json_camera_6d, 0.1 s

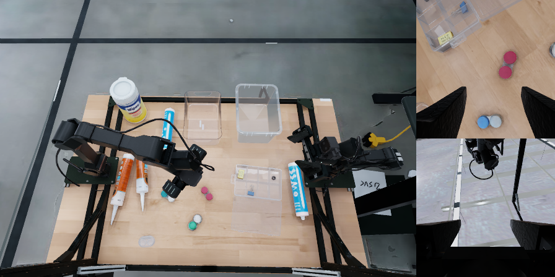R 269 35 764, -85 -17 -50, 12 86 -49, 80. L -47 136 872, 47 42 78, -57 82 -10, 48. Camera 1040, 0 -40 -92
{"right": {"position": [0.269, 0.035, 0.764], "rotation": [-0.519, 0.476, 0.710, 0.119, 0.863, -0.491], "gripper": 0.080}, "left": {"position": [-0.047, 0.136, 0.872], "rotation": [0.680, 0.396, -0.617, -0.566, 0.819, -0.098], "gripper": 0.048}}

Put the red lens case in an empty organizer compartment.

{"right": {"position": [0.269, 0.035, 0.763], "rotation": [-0.519, 0.476, 0.710, 0.120, 0.863, -0.491], "gripper": 0.080}, "left": {"position": [-0.033, 0.150, 0.884], "rotation": [0.684, 0.461, -0.565, -0.615, 0.781, -0.107], "gripper": 0.047}}
